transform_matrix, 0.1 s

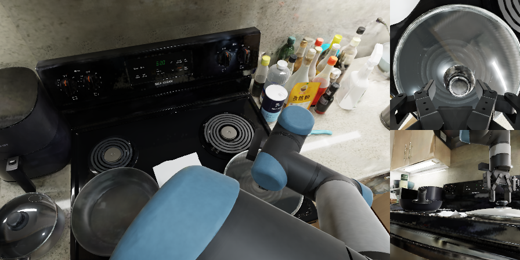R 381 -351 124, 0 1 -100, 67 -74 -1, 63. Camera 159 5 847, 54 -26 -80, -42 -91 1
matrix: 0.744 0.668 0.001 0.381 0.668 -0.744 0.010 -0.351 0.007 -0.007 -1.000 0.124; gripper: 0.063

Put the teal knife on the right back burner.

matrix: 0.734 0.679 0.004 0.385 0.679 -0.734 0.003 -0.365 0.005 0.000 -1.000 0.165
